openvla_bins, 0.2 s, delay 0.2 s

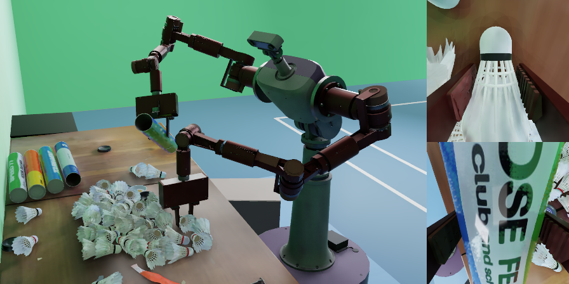R -213 -27 1896, 7 97 -23, -99 10 13, 65. L -100 270 1663, -1 94 34, 90 -14 42, 39. Base. Camera 845, 0 -94 -34

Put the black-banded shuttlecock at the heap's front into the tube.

128 128 128 128 128 128 162 128 110 120 128 128 127 100 128 128 128
